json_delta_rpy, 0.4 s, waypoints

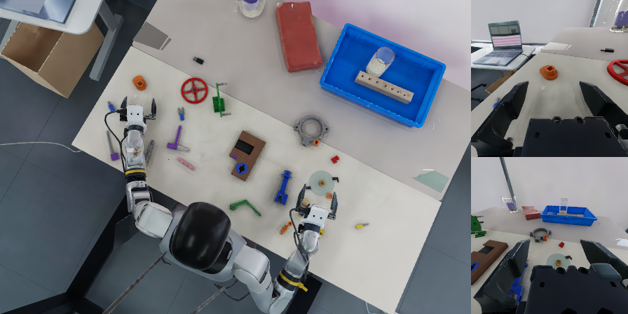R 269 -245 151, 97 14 -17, 15 -99 1, 82. L 329 399 43, 88 39 -29, 37 -92 -11, 82. Camera 49 -72 1468, 16 7 -98, 40 -91 0

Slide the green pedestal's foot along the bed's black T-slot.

{"right": {"position": {"x": -0.3, "y": -0.5, "z": -0.3}, "rotation": {"roll": 0.1, "pitch": 0.1, "yaw": -0.1}}, "left": {"position": {"x": 10.1, "y": -8.4, "z": 69.0}, "rotation": {"roll": -0.2, "pitch": -4.2, "yaw": 2.0}}}
